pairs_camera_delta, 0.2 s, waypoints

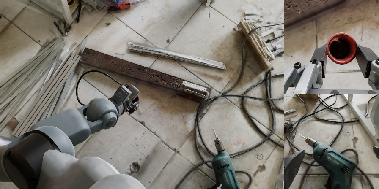R 305 327 1167, 46 -51 72, 81 57 -12, 101. L -31 18 1395, 32 -14 94, 75 64 -16, 39. Camera 1441, 0 -24 -97

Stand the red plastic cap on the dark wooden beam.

L: position x=-30 y=-58 z=+15 rotation rx=+0.5 ry=-2.7 rz=-12.7 grip=-6
